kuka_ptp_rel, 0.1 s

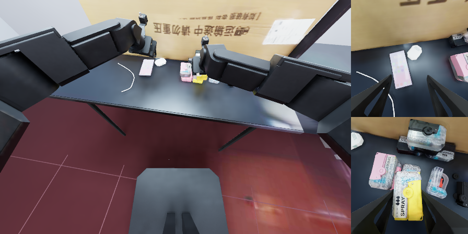R joints -64 22 79 -88 -66 -60 57, 683 -98 66, 55 3 -83, 6 -100 0, 56. L joints 71 -29 -76 72 73 23 -52, 762 159 111, 58 -18 -79, -31 -95 -1, 74. Torso joints 120. Base. Camera 218 26 426, 50 -1 -87, 0 -100 1

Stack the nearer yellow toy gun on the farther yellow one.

R: PTP_REL {A1 -0.39, A2 -1.56, A3 -0.33, A4 2.75, A5 0.10, A6 -2.41, A7 0.00}
R: GRIP(43.2)
L: GRIP(75.8)
